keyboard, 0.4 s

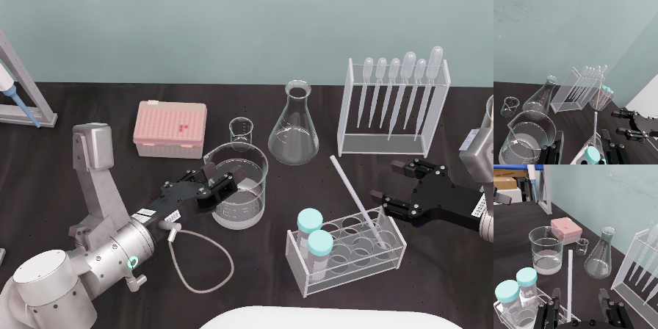R 195 794 574, -76 31 57, 58 -7 81, 52. L -30 735 548, 68 13 72, 65 -55 -52, 51. Camera 951, 0 80 61, 100 0 0

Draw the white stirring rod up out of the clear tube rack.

R> a4 r2 s3 k1 q1 x1 L> d5 r4 s3 k1 e1 l2 x1
